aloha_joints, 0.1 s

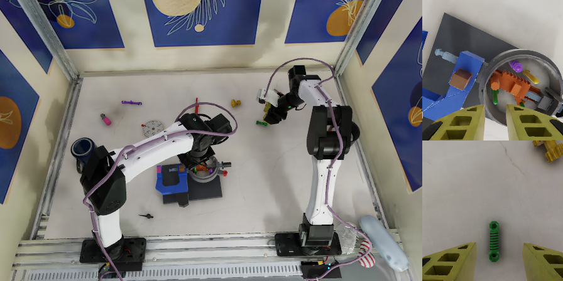R joints -1 130 104 -54 -33 -73, 474 -225 60, 14 54 -83, 97 -26 0, 36. L joints -53 107 92 -74 -13 -84, 245 48 136, 19 13 -97, 52 -85 -1, 16. Camera -175 -7 977, 51 0 -86, -3 -100 -1
[-0.922, 1.859, 1.607, -1.293, -0.234, -1.462, 0.17, -0.016, 2.271, 1.819, -0.950, -0.572, -1.274, 0.39]

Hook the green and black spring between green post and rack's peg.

[-0.922, 1.859, 1.607, -1.293, -0.234, -1.462, 0.18, -0.009, 2.281, 1.819, -0.943, -0.560, -1.264, 0.40]
